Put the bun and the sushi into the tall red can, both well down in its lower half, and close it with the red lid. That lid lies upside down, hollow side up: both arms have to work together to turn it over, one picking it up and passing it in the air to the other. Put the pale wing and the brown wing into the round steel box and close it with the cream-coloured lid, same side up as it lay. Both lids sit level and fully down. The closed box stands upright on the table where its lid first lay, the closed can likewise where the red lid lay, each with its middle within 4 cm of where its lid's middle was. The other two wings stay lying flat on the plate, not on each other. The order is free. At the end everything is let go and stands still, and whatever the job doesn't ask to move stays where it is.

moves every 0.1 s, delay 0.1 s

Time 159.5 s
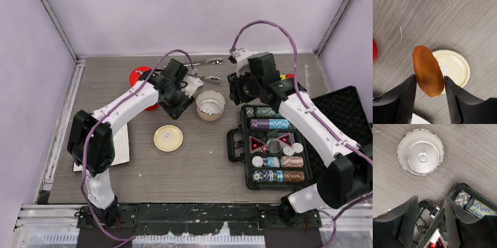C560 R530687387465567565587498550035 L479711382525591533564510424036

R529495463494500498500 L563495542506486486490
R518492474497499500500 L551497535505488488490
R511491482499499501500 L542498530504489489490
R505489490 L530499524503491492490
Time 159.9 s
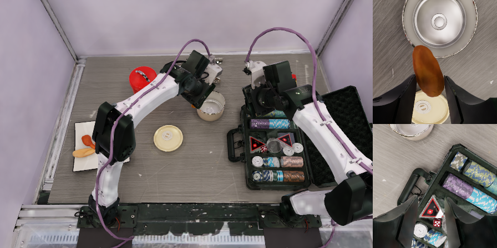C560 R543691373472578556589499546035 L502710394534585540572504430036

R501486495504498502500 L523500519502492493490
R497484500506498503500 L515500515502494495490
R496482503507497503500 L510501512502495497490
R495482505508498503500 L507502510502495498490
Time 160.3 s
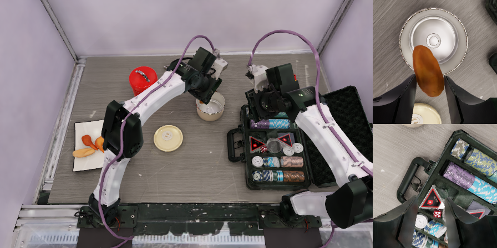C560 R545692370473581553589500545035 L508709398537583542575501433036

R495481506508498504500 L506502509502496498490
R495481506508498504500 L505503508502496499490
R495481506508498504500 L504503508502496499490
R495481506508498504500 L504503508502496499490
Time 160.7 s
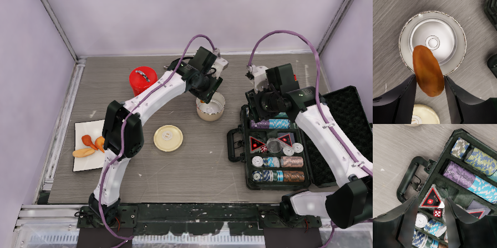C560 R545692370473581553589500545035 L508709398537583542575500434036

R494481506508498504500 L503503508502496499490
R494481507508498504500 L503503508502497499490
R495482507508498504500 L503503508502497499490
R495484507507498503500 L503504508502497499490
R495484507507498503500 L503504508502497499490
R495484508507498503500 L503504508502497499490
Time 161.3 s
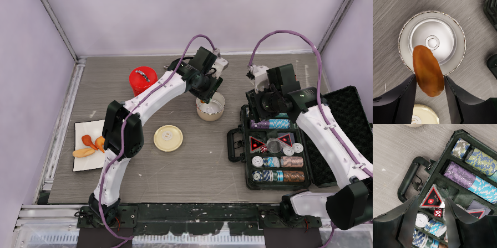C560 R545692369472580553589500546035 L509709398537583542575500434036

R495484508507498503500 L503503508502497499490
R495484508507498503500 L503503508502497499490
R495484508507499503500 L503504508502497500490
R495484508507499503500 L502504507501497500490
R495484508507499503500 L502504507501497500490
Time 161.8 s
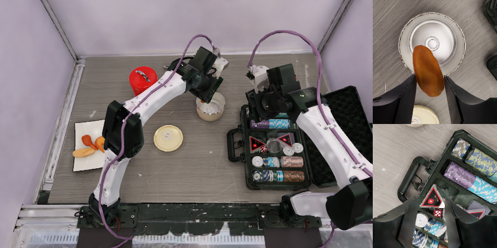C560 R545692369472580553589500546035 L509709399537582543575500434036

R495484508507499503500 L502502507501497499490
R495484508507499503500 L502501507502497499490
R495484508507499503500 L502500507502497499490
R495485508507499503500 L502501507502497500490
R496485508507499503500 L502501506502497500490
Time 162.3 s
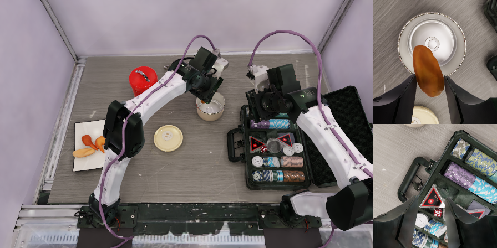C560 R545691369472580554589500546035 L509709399537582543575500434036

R496488507506499502500 L502501506502497500490
R497491506504499501500 L502501506502497499490
R497492506504499501500 L502501506502497499490
R497492505503499501500 L502501506502497499490
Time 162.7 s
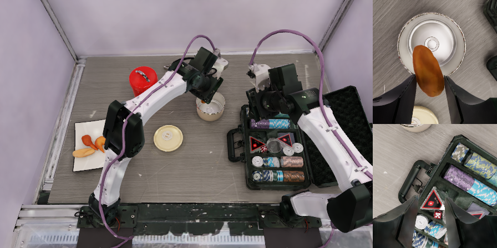C560 R545690370471578556589500546035 L509709399537582543575500434036

R497493505503499501500 L501501506
R497492505503499501500 L501501506
R497493505503499501500 L500502505
R497493505503499501500 L500502504
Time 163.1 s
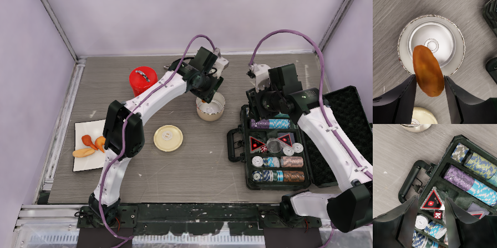C560 R545689370471578556588500547035 L510709399538582543576499435036

R497492505503500501500 L500502504
R497493505503500501500 L501506506501498503490
R497492505503500501500 L503510507502498506490
R498493506503499501500 L508520512503498512490
R498493506503499501500 L510530513504499519490
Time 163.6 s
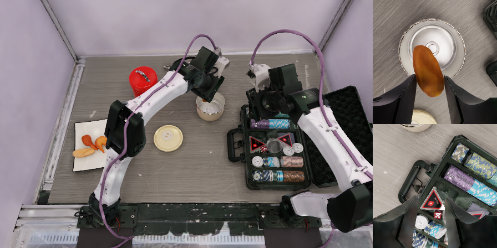C560 R545689370471578556588500547035 L511710401537581545576501435036

R497492506503499501500 L507538512503499520490
R498493505503500501500 L498544509502499520490
R498493506503500501500 L487542506501498516490
R498493506503500501500 L482535508502498511490
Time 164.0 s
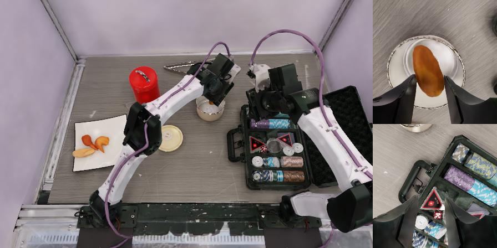C560 R544689370470578555588500547035 L517721403526585546575513435036

R498493506503500501500 L484526509503498506490
R498493506503500501500 L487524509503499504490
R498493506503500501500 L489514511503499502490
R498493505503500501500 L492506513505499501490
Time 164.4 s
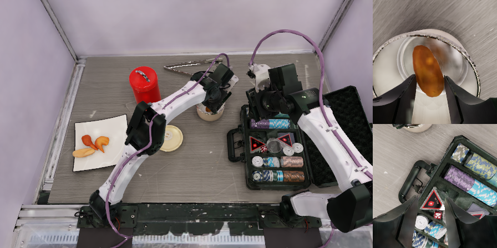C560 R544689370470578555588500547035 L514731402520587544574516434036

R498494505 L492505511504498501490
R499496503 L490506509503498502490
R499498501 L489504508502498502490
L489503508502498502490
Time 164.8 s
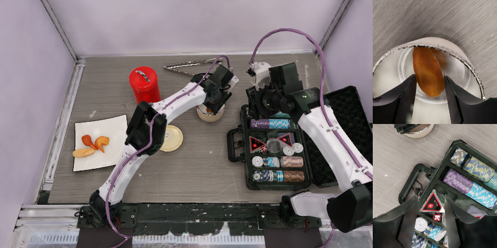C560 R544688371470576557588500547035 L515733404522586546573517434036

L488503507502498502514
L488503506502498503511
L488503506502498503511
L488500506501498503500
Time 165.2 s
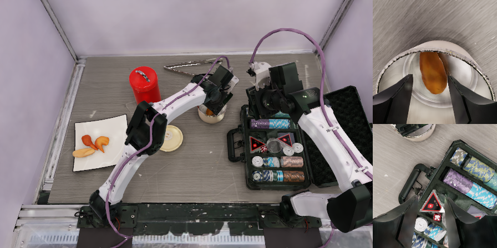C560 R544688371470576557588500547035 L515734404522586547574517434046

L488500506501498503500
L488500506501498503500
L488500506501498503500
L488500506501498503500
L490496505502498502500
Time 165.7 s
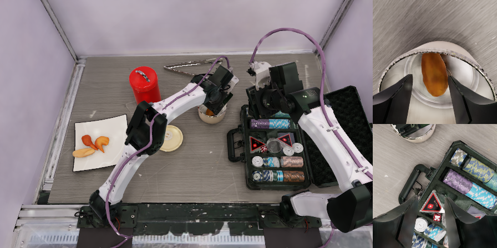C560 R544688371470576558588500547035 L515734404522586547574517434046

L492491503
L498477500504499499500
L503462497506500496500
L505447495508500495500
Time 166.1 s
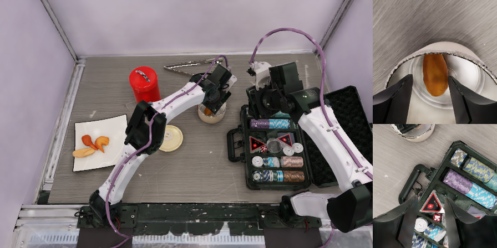C560 R544688371470576558588500547035 L513733406520585548574519436046

L506433495510500493500
L492436489509502497500
L478448481506504502500
L452470469500507511500
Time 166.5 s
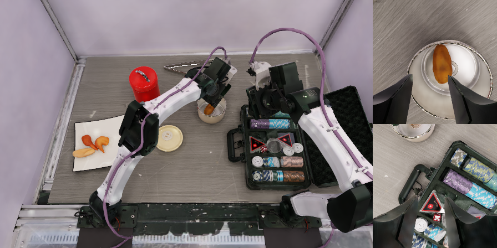C560 R544688371470576558588500547035 L512719405523581554575521438046

L434486464496510517500
L419498461492512521500
L412501462490512521500
L410501463488513518500
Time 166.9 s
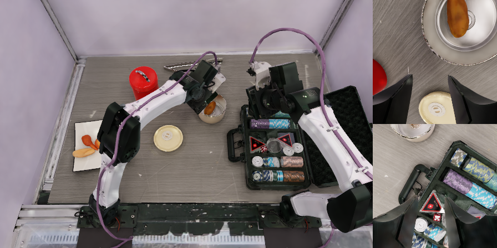C560 R544688371470576558588500547035 L493716394515586549566528430046

L413501461486515515500
L416502458485517511506
L418503456484518509506
L419505454483519506505
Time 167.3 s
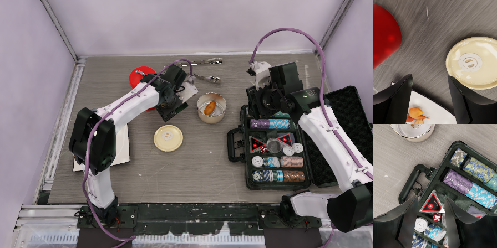C560 R544688371470576558588500547035 L464716385504593537555529422049

L421506454483520503500
L422508454483520499500
L423509453483521497500
L426510452485522493500
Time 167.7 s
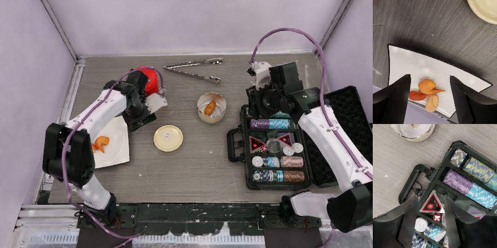C560 R544688371470576558588500547035 L435717374502597524545520413052

L429510452486522491500
L436510453488522488500
L444509457490522487500
L459509463492521486500
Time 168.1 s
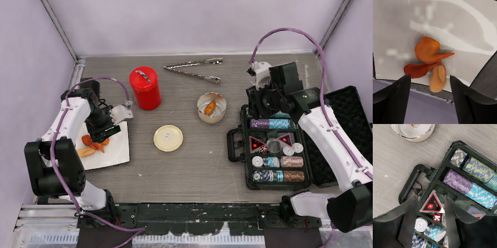C560 R544688371470576558588500547035 L407718363508599513537509407052

L472509468493520486500
L488508475494517487500
L497508481495515487500
L505505488496511489500
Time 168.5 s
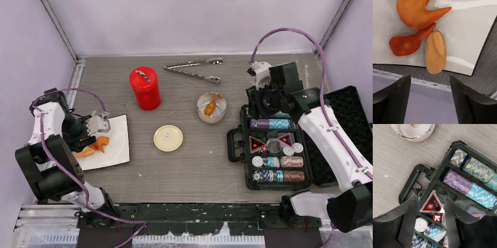C560 R544688371470576558588500547035 L392720355515599508527504404052

L508503491497508490500
L510501494498505491500
L511501495498503492500
L512501496498502492500
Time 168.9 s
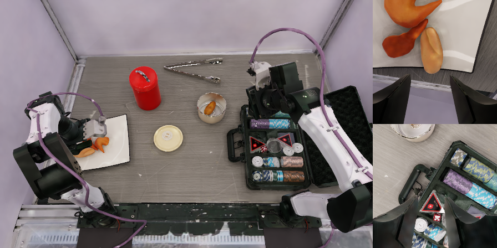C560 R544688371470576558588500547035 L391721354519598506519502402052

L512500496497501493500
L512501496497500493500
L512501496497500493500
L512501496497500493500
L512501496497500493500
L512501496497500493500
L512501496497500493500
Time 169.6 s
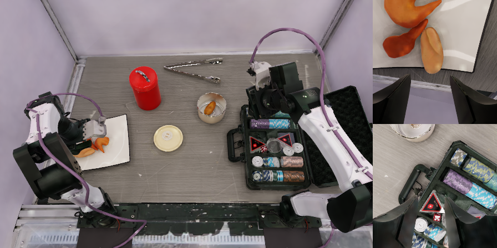C560 R544688371470576558588500547035 L391721354519598506518502402052

L511500496497500493500
L508499497498500495500
L505499498499500497500
L503499499
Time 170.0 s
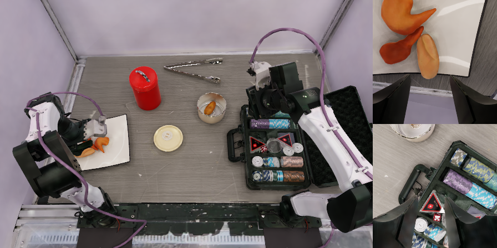C560 R544688371470576558588500547035 L393721353524597504518499402052

L502499499
L502500500
hold
L501504500501496500500
L500508500501492500500
L499519500503488501500
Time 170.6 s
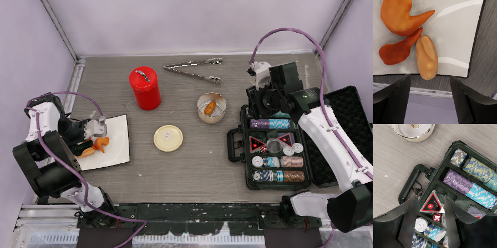C560 R544688371470576558588500547035 L393721353524597504519499402052

L500529500506485502500
L500531499505488501500
L498524503506491502500
L495515507505494502500
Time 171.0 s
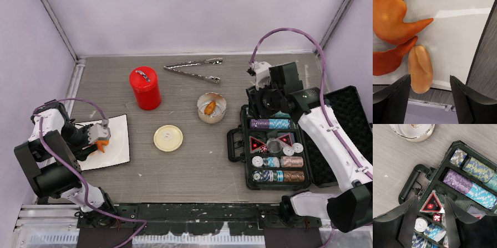C560 R544688371470576558588500547035 L394728351524597505527498404052

L497514505502496500500
L499513501499496499500
L501514498497497498500
L501512497497497498500
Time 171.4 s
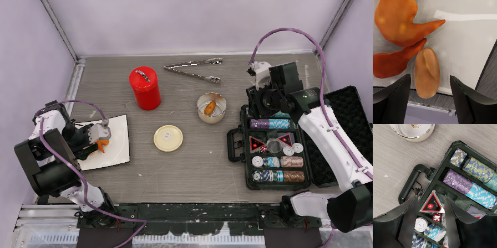C560 R544688371470576558588500547035 L393732353523597509530501405052

L501509498498498499500
L500507498
L500505499
L500504499
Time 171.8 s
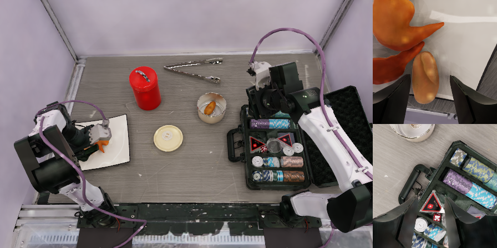C560 R544688371470576558588500547035 L393734353524597507530499405052

L500504499
L500504499
L500504498
L500504498
L501504497
L501504496
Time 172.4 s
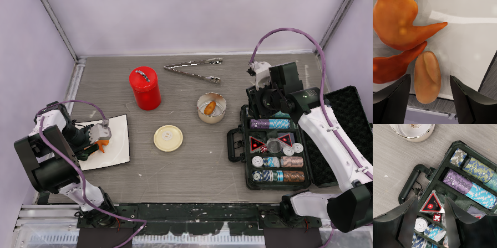C560 R544688371470576558588500547035 L393734354524597508531500405052

L502504496
L502504496
L502504496
L502504495
L502504495
L502503496
L501502497
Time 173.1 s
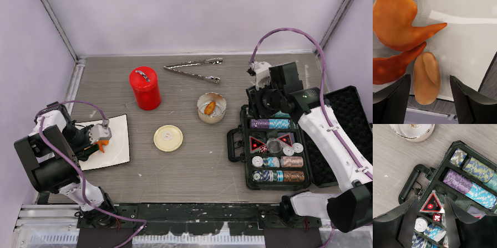C560 R544688371470576558588500547035 L393734353524597507531500405052

L501502497
L501502497
L501502497
L501502497
L501502497
L501502498
L501502498
L501502498
L501502498
L501502498
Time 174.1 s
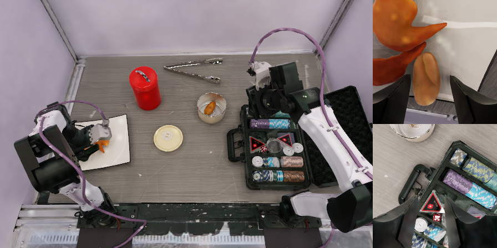C560 R544688371470576558588500547035 L393734353524597507532499405052

L500502498
L500502498
L500502498500500500460
L500502499500500500460
L499501501500500500460
L498500502500500500466
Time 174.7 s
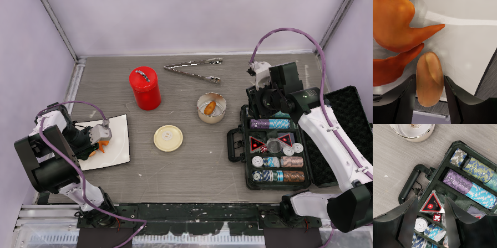C560 R544688371470576558588500547035 L393734353524597507532499405035

L498500502500500500466
L498500503500500500466
L498495504502500501490
L497490505505500502490
L495474508511500505490
L494457511518500509490
L503446517522499511490
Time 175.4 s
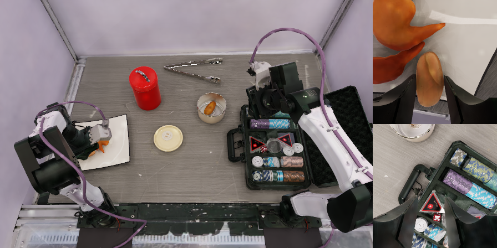C560 R544688371470576558588500547035 L393733353523597510533502406035

L513444521522499510490
L538460525515496505490
L559475528508493501490
L574485531504489498490
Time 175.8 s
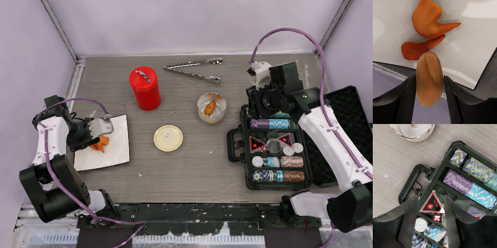C560 R544688371470576558588500547035 L396719357514595528532523408035

L575486533504484497490
L574484537505480497490
L574482543506478496490
L576479548509478495490
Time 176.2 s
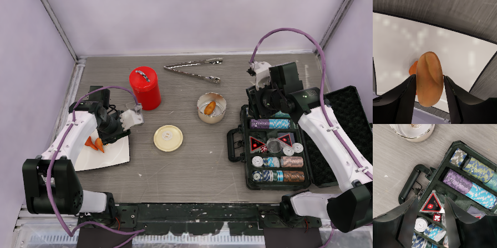C560 R544688371470576558588500547035 L425719364517595525536518408035

L578478549510478493490
L580477548510479492490
L583477549510479490490
L585477548510480488490
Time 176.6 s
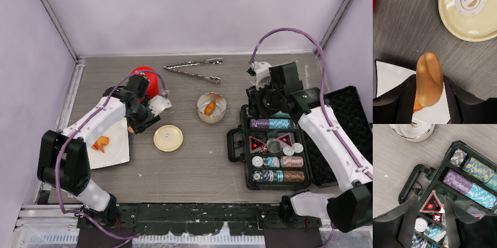C560 R544688371470576558588500547035 L450717374517594528549517414035

L587477547509481487490
L588477546509482486490
L589476545508483485490
L585477541506484484490
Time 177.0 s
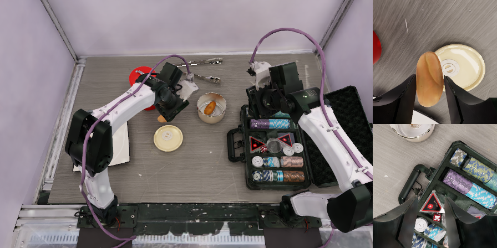C560 R544688371470576558588500547035 L477716385523592533562512422035

L580477537505486485490
L566479530504488487490
L555481523503490488490
L540482515503492491490
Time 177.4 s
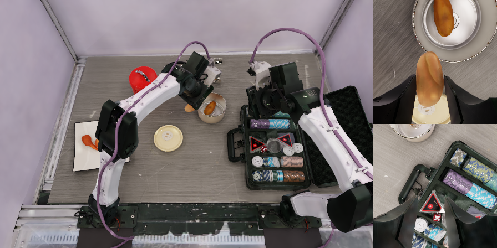C560 R544688371470576558588500547035 L498714395530588537571506429035

L531482512503494493490
L523482509504496495490
L518482507504497496490
L514483505505499497490
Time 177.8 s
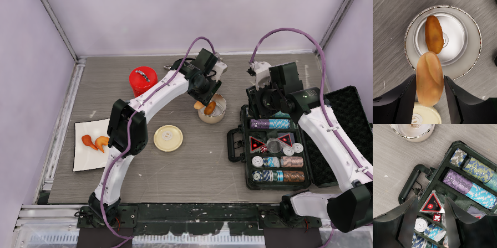C560 R544688371470576558588500547035 L507714398532587537576500435035

L512483505505499497490
L511483505506500497490
L511483506506500497490
L512483506506500497490
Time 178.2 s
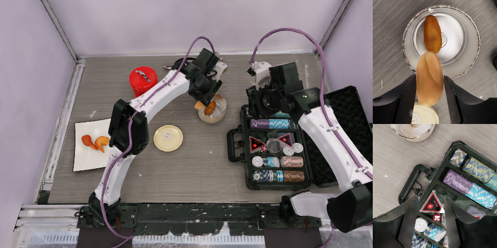C560 R544688371470576558588500547035 L507714398531588537577499436035

L512483506506500497490
L512483506506500497490
L512483507507501497490
L512483507507501497490
L511484506506501497490
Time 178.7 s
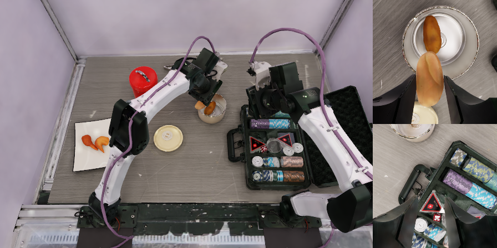C560 R544688371470576558588500547035 L508714398532587537577499436035

L509486507506500498490
L508486507506500498490
L508487507506500498490
L507489506505500498490
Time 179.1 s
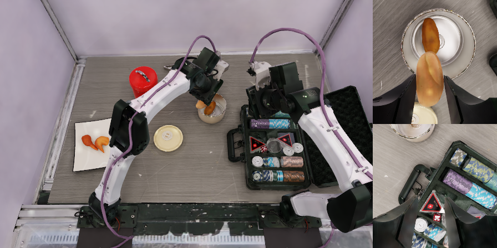C560 R544688371470576558588500547035 L508713398532587537576499436035

L507489506505500498490
L507489506505500498490
L507489506505500498490
L507489506505500498490
L507489506505500498490
L507489506505500498490
L507489506505500498490
L507489506505500498490
L507489506505500498490
L506490506505500498490
L506491506504500498490
L503493505503500499490
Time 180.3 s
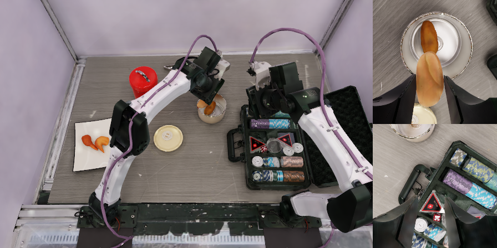C560 R544688371470576558588500547035 L510712398534586539576500435035

L502494504
L501497503
hold
hold
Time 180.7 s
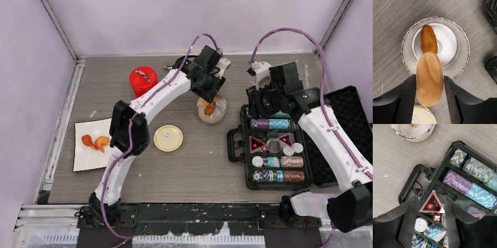C560 R544688371470576558588500547035 L510710399535585540576500435035

hold
L502503503499500499490
L505507504497500498490
L513515508492501494490
L518523510487502491490
L517531507485502491490
L513537500484502492490
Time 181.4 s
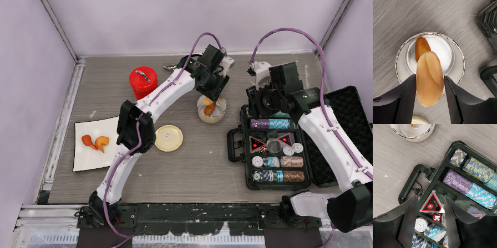C560 R544688371470576558588500547035 L517714402540584537575494434035

L504536494487501495490
L502530494492500496490
L502523495496500497490
L502521497498500497490
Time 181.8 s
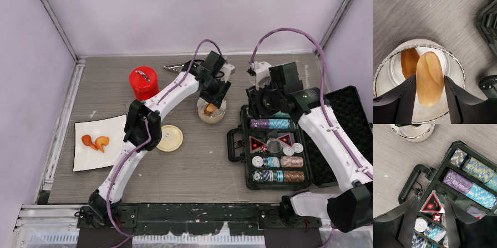C560 R544688371470576558588500547035 L519726401542587527574485435035

L502511500500500496490
L502506502500500496490
L502501501500500496490
L499502499
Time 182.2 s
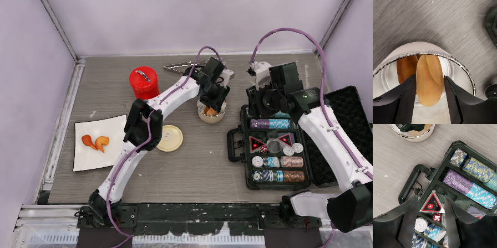C560 R544688371470576558588500547035 L520732401542587527574484435035

L498503498
L497503496
L496503495498500499514
L495503494497500500511
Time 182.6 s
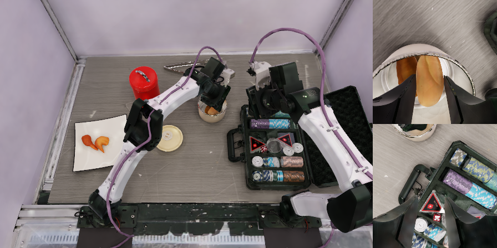C560 R544688371470576558588500547035 L521732402544585529574484435035

L494503493497500500510
L492504493497500501500
L492504493497500501500
L492504493496500501500
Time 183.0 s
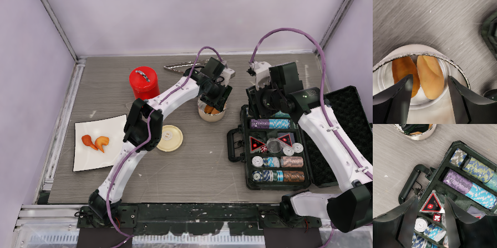C560 R544688371470576558588500547035 L521732402545584529574483435045

L492504493496500501500
L492504493496500501500
L491500494497500501500
L491495495
L490481497500500498500
L488467500502500496500
R494504503 L486451501504500494500
R488507506500499500500 L487436503506500492500
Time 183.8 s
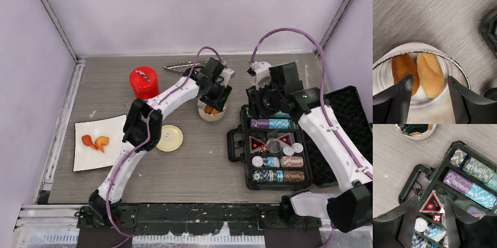C560 R544688371470576558588500547035 L521731402545584529574483435045

R470519515501498500500 L476437495503494492500
R452530522501496500500 L464446485498488494500
R437541529502496501500 L445469465488477498492
R432548533502497501500 L435485455482469500492
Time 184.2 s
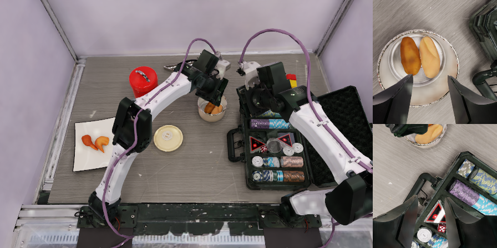C560 R535692375467576557586499551035 L516717399547582533577480439045

R436546534503498502500 L426498447478461502488
R439540534505499503500 L424503446477456504493
R449528530506500504500 L424505449478451505490
R455517527507500504500 L426507451478449507494
